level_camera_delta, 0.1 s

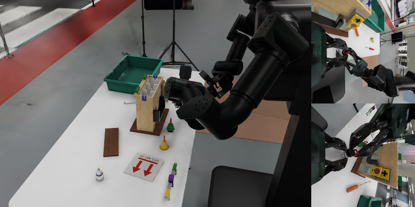R 139 815 1180, -77 57 -28, -34 0 94, 31. L 150 743 1176, 21 64 74, 97 -2 -26, 20. Camera 837, 0 54 84, 100 0 0

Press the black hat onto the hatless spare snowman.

R500500500500500500492 L490497501501498502490
